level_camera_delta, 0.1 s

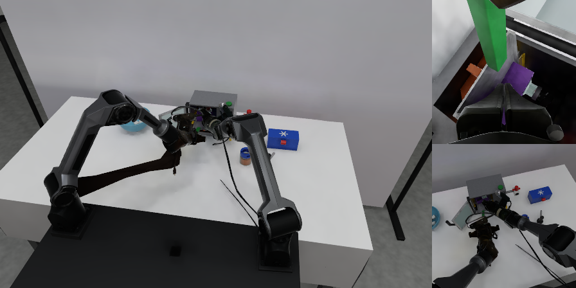R -45 804 1092, -32 43 84, -49 -84 24, 0. L -101 798 983, 15 57 81, -99 1 17, 20. Camera 888, 0 65 76, 100 0 0

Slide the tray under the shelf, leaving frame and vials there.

R499495505501500490500 L496500483501501501480
